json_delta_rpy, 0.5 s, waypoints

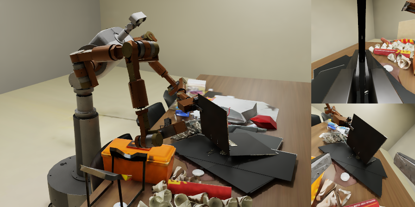R 729 -445 314, 29 94 -17, 85 -17 50, 84. L 762 -28 247, 63 -78 -1, -77 -62 -16, 2. Base. Camera 1026 -1718 902, -28 90 -34, 95 30 0

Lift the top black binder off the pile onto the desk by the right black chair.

{"right": {"position": {"x": -0.1, "y": -0.6, "z": -0.2}, "rotation": {"roll": 0.0, "pitch": 0.0, "yaw": -0.1}}, "left": {"position": {"x": 0.2, "y": 15.8, "z": 25.0}, "rotation": {"roll": -1.6, "pitch": 1.6, "yaw": -4.0}, "grip": 0.00}, "base": {"forward": -0.4, "left": 0.1, "turn_left": -0.1}}
